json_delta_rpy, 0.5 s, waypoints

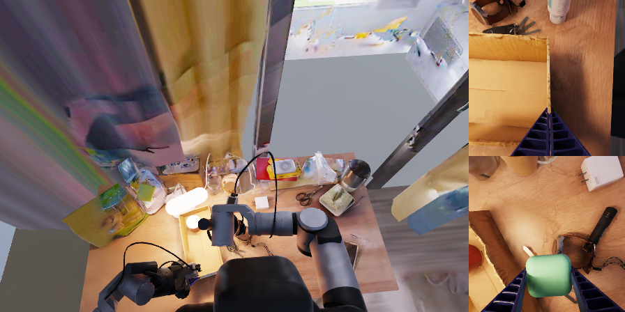R 378 18 99, 31 -9 -95, -29 -96 0, 54. L 209 156 66, 14 -63 -76, -98 -22 0, 3. Camera 52 11 1235, 49 -2 -87, -8 -100 -2

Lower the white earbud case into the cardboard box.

{"right": {"position": {"x": -45.7, "y": 69.9, "z": 7.9}, "rotation": {"roll": -0.4, "pitch": -1.1, "yaw": 34.3}, "grip": 0.48}, "left": {"position": {"x": -0.2, "y": 0.0, "z": 0.1}, "grip": 0.00}}
